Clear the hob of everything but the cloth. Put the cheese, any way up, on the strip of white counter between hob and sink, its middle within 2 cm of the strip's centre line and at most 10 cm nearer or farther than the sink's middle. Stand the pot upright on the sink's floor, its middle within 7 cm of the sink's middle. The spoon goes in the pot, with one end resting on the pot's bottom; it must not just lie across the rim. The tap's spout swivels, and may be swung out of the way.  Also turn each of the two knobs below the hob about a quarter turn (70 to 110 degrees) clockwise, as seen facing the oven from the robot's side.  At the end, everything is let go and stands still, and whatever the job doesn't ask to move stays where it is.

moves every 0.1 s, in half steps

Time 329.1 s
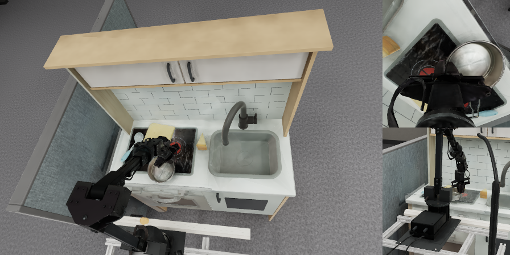C559 R447684323500600509426506433005

hold
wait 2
R526490502499506498495
R550482504495512495495
R568476500494514492495
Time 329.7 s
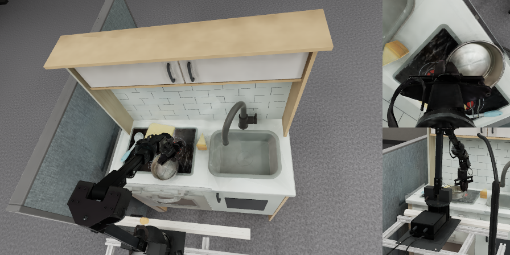C559 R452681324503600506424507436005

R574476492494514492495
R569480488494512492495
R571482481492510492495
R570484474492508492495
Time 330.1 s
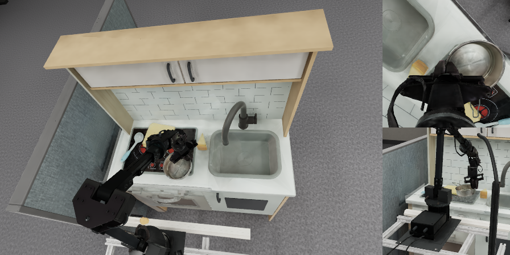C559 R465677321509600500420507441005

R575484471492510492495
R548490479495508497495
R548494479495508497495
R560496474489506495495
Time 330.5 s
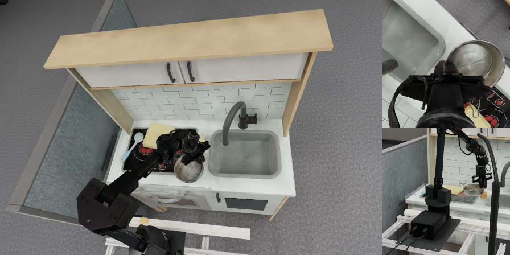C559 R474674318512599496418508444005

R572498466487508493495
R547502477493506496495
R547508479490506500495
R563506481488504497495
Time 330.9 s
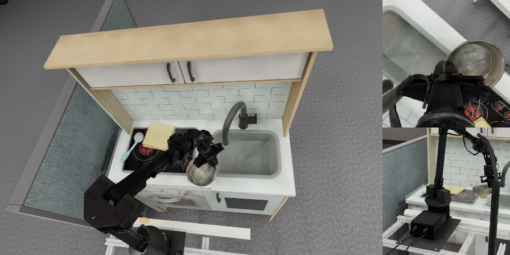C559 R487672313517598490417509446005

R576508478486506497495
R550510480490506500495
R549518492491506502495
R561520503489502501495
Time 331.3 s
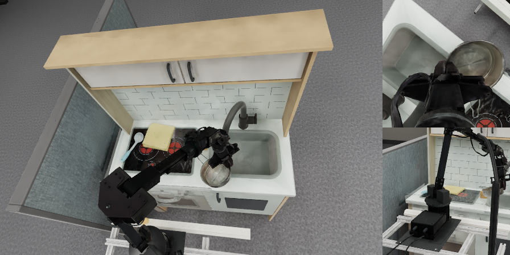C559 R498673312519597484415508448005

R573526504489504501495
R546524497491504502495
R539528508497504505495
R545534526500502510495
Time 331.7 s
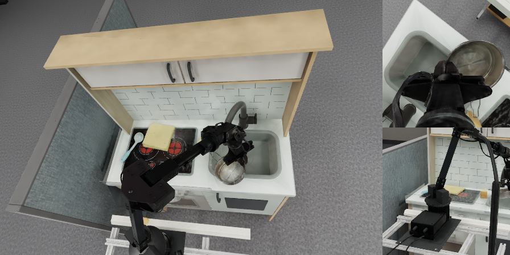C559 R509675315519596481415506448005

R555540534503502513495
R533536516501504511495
R523538524502502509495
R525544541505500512495
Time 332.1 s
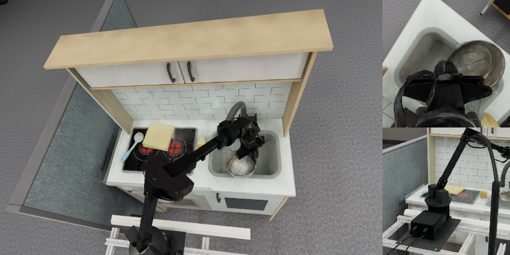C559 R517680321515597483414504449005

R530552553509498513495
R514544528503500511495
R510548527505500514495
R515552541510496517495
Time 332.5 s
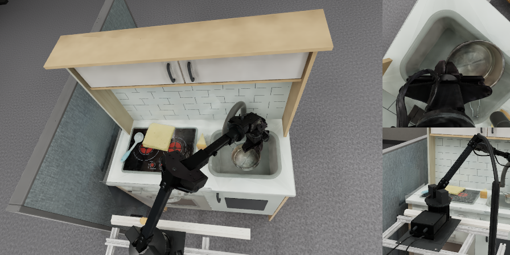C559 R521685328510599487414502448005

R513544532507498512495
R503554513505494512495
R501558513511486513495
R502542507508490508495
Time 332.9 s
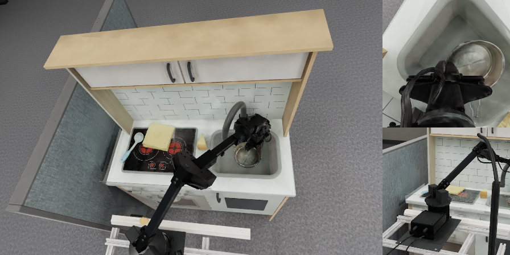C559 R522694333502600493419498442005

R500540502507492506495
R498542501509490506495
R494538500509492506495
R493538496503496505495
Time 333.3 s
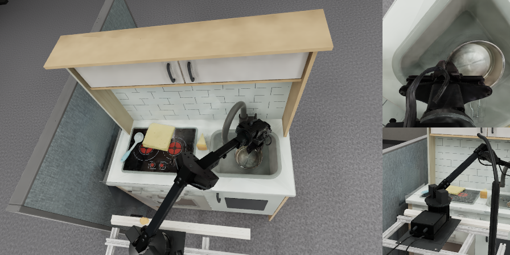C559 R523699334501600499422500437005

R495532497
R497524497
R497524497
R498524500
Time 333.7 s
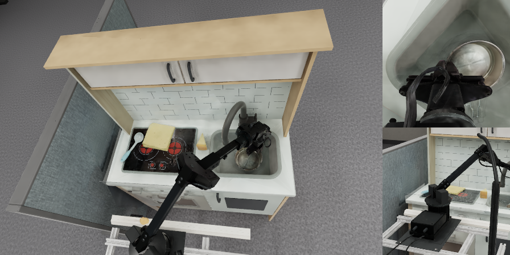C559 R523702334501600499423500437005

R498524500
R498524500
R500524502
R499520504
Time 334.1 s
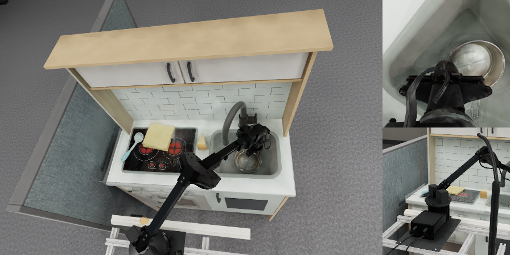C559 R522705334500600498423499437005

R498516501501500502514
R498510501501502502511
R500508502501502502508
R498510501
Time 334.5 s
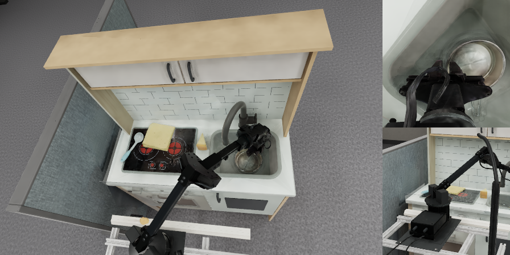C559 R523705334501600499422500437015

R496512501
R497510497
R499506498
hold
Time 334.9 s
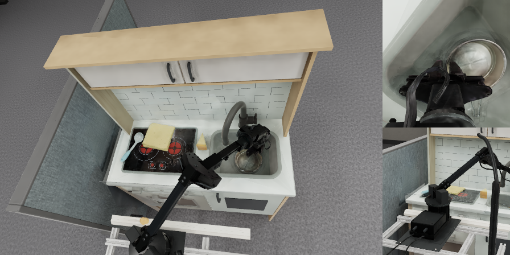C559 R522706334499600499422499437015

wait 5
R499484498
R499470498498502501500
R499456496
R503444497
R485436468492508498500
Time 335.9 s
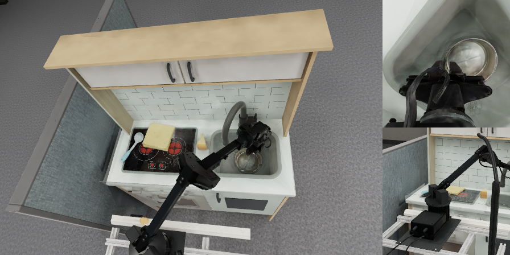C559 R521701333497600497421496438015

R466434438484518500500
R461438433482522498500
R464448439484522496500
R464458446486520497500
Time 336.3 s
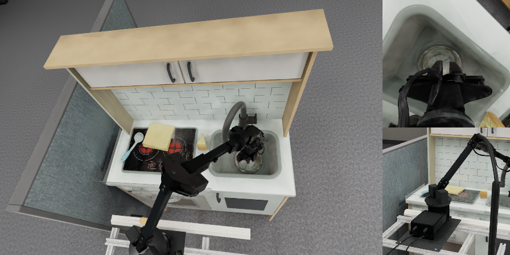C559 R512692321494599487413488453015

R457466450486520497500
R452472453487520495500
R445476455487520495500
R467480475491510496500
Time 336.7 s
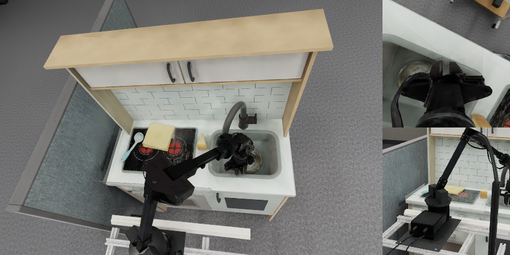C559 R503688310491597478406485470015

R462482486493508496500
R440484485491514496500
R428482484491512496500
R454484493495504495500
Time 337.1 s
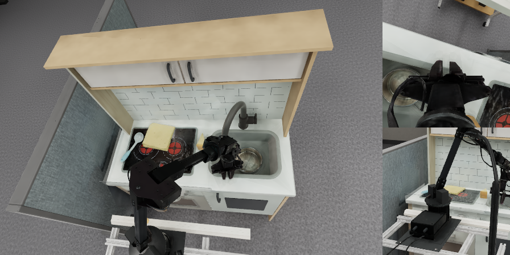C559 R493687307489596474403483482015

R454482501499504496500
R441482504499510496500
R426480506500512498500
R448484510503506497500
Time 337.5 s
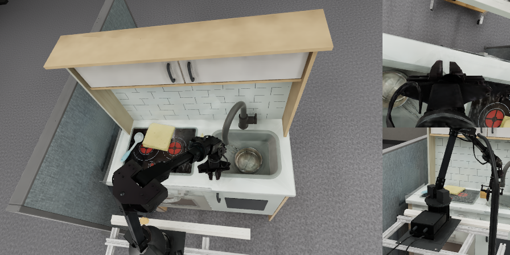C559 R482684306488595473402485490015

R448484512502504499500
R435482513504510499500
R422482516506510501500
R450486512
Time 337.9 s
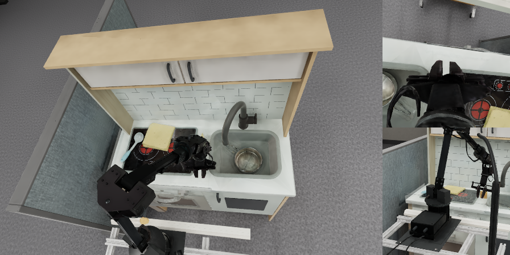C559 R471682308485596476401484497015

R451488515506502500500
R436490517506508501500
R423486520506508501500
R449488516
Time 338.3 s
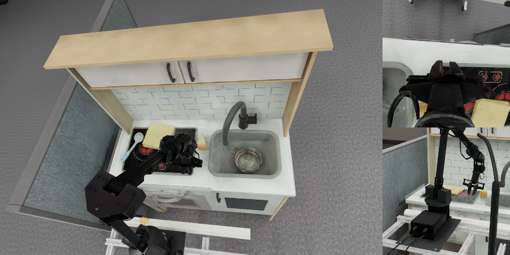C559 R460681311483596480402483504015

R449490516504500499500
R437492519507508498500
R422490524506506500500
R447492514
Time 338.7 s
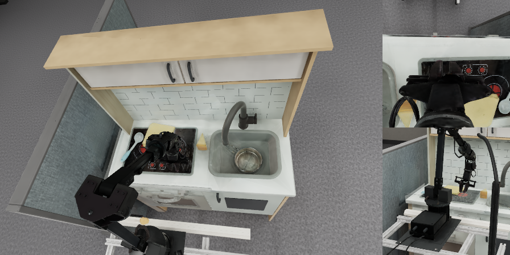C559 R451680314482597483402484511015

R448496518504500499514
R437496528505506497514
R426494531505502497508
R448496520
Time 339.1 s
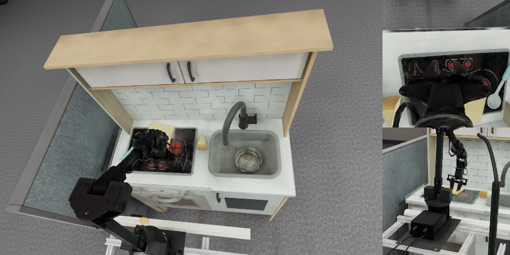C559 R439680319483598486402485514029

R446500519504500499500
R436502525505506497500
R423502526503502497500
R447502516
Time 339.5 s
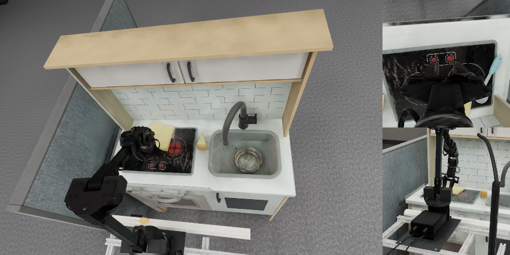C559 R429680324484598489403486519029

R446504517503500497500
R436506525503508495500
R448504518
R451506515503502495500
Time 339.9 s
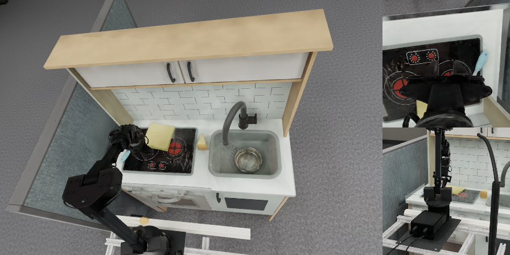C559 R419680328485599492404487525029

R452506519504512493500
R450508520504510491500
R452508517503510488500
R457508516503512488500
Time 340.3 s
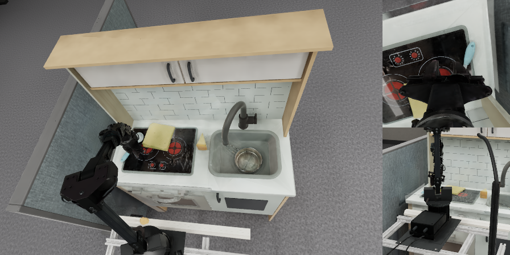C559 R411682332490599496408492538029

R459508515502514490500
R473506508501506494500
R476506504501504494500
R478506507502510492500
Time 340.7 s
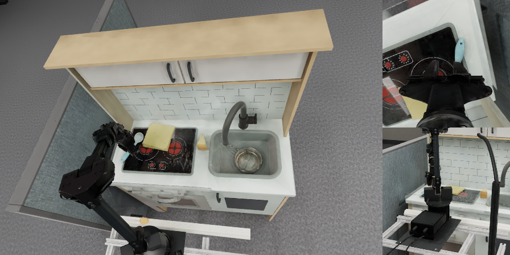C559 R407683335493600498412495547029

R478504507502510492500
R485502502501502494500
R487504501500500494500
R489504503500502494500
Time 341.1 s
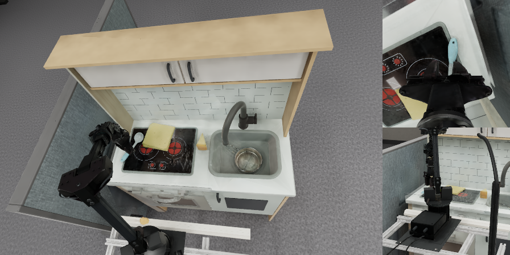C559 R404683336495600500415496552029

R486508505500504494500
R487510503500504494500
R485508502500502494500
R490504500
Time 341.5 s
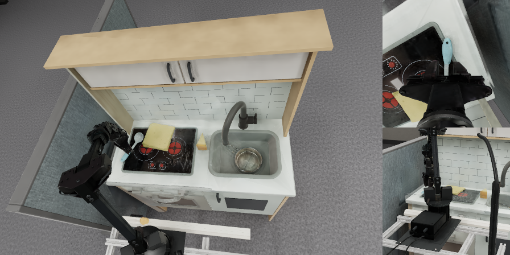C559 R402685337497600500417498556029

R497502497
R499500498
hold
R499514498
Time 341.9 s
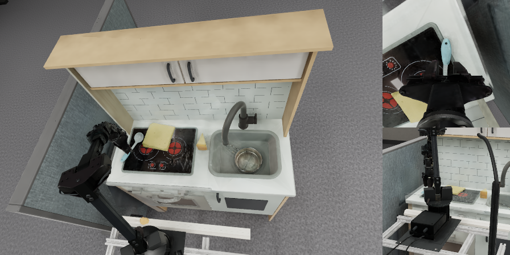C559 R401685337497600499417498556029

R499528496
R498534493
R499534496
R499526496
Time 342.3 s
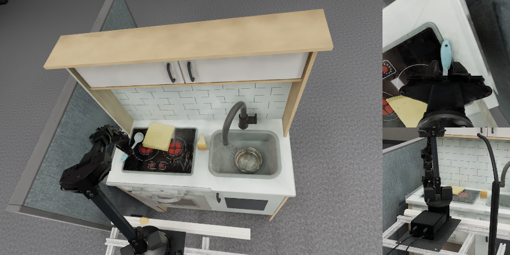C559 R401691337498600499417499556029

R501516496
R499508496500498498471
R499504498502498499471
R499502498500498498483
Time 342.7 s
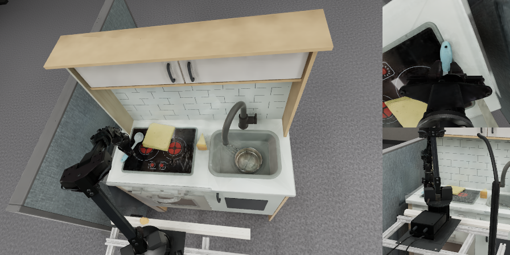C559 R401692337498600499417499556017

R500502498500498498483
R499502498500498498483
R498484500
R498466501
R499448504
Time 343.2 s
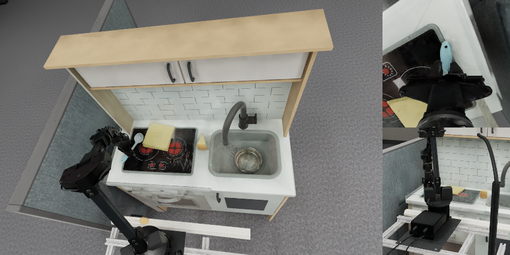C559 R401691336500600497417501555017

R499436506
R498452508
R499476506
R501490502
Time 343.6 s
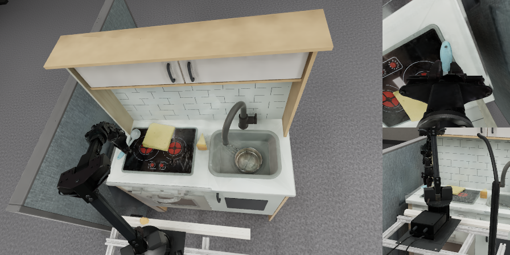C559 R401684337499600498417500555017

R501490502
R499490504
R500492502
R500496502
hold
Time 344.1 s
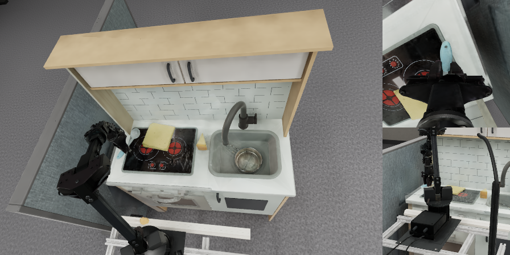C559 R401684337499600499417500555017

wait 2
R528500488496506499490
R555502477492510498490
R564504475490512498490
R571502479490518498490
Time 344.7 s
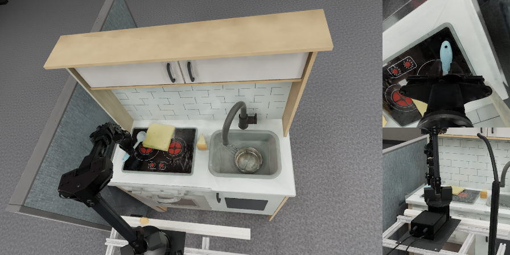C559 R409684333501600495420504560017

R574500475492520498490
R577500472492520498490
R549498485496512499490
R549500485496514501490
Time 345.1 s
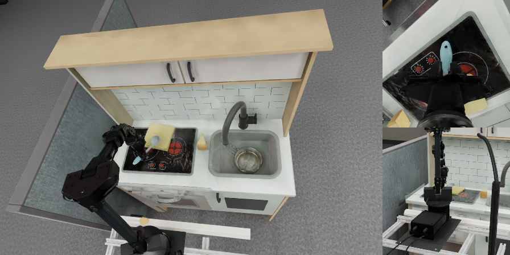C559 R420683329501599490427508567017

R562502476492518500490
R575502471490524500490
R554500483494516499490
R552502480494518499490
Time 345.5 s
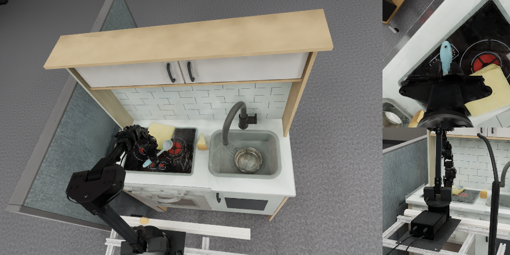C559 R430683325500599486434511575017

R562502474492520500490
R574500469490524500490
R554500481494518499490
R550500480494518499490
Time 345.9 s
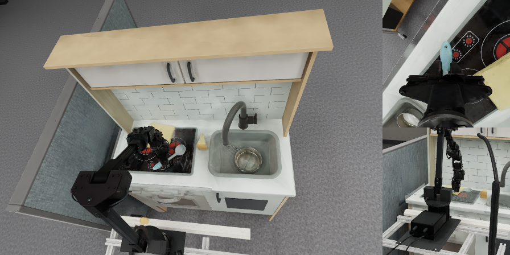C559 R441683321499598481445515582017

R563502472492522500490
R574502467492526500490
R551502478494518499490
R550502480494518499490
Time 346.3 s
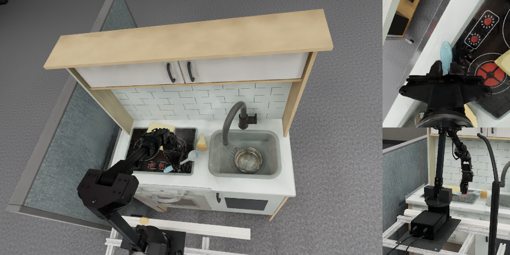C559 R452683316497597477456519588017

R562502476494522500490
R575504471492528500490
R552504480494520500490
R552504480494520500490
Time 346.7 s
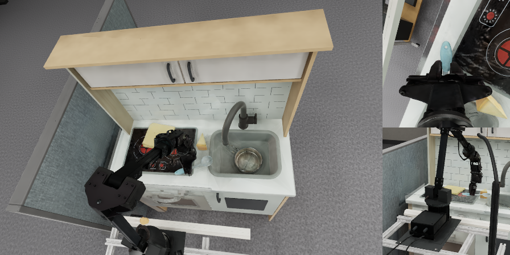C559 R462682312495597474468523592017

R562506474491522502490
R573508471491526502490
R553506478494518500490
R550508482494518500490
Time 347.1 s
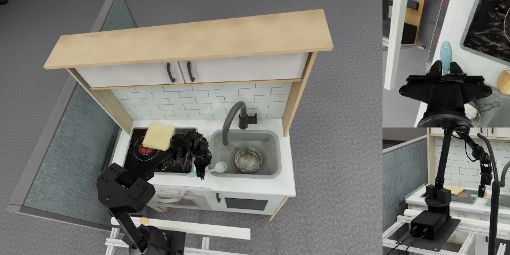C559 R473682309492596472480526594017

R561508480493522502490
R574510477493524502490
R550510480495518503490
R551512486497516503490
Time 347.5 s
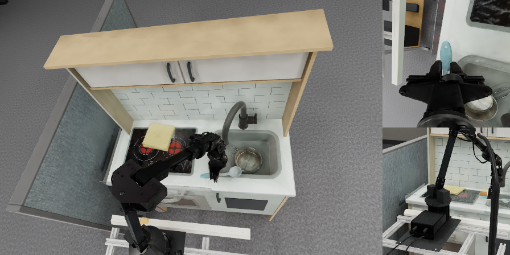C559 R484683307488595470492529595017

R564512493499518504490
R574516494499522506490
R569518511504522507490
R558520533512520509490
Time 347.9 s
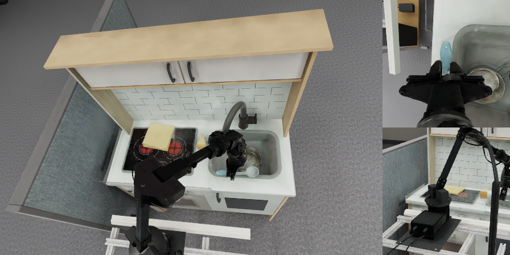C559 R498683309484595474503527596017

R537518532510514509490
R518526542513512514490
R508534560518512517490
R506530541513508514490
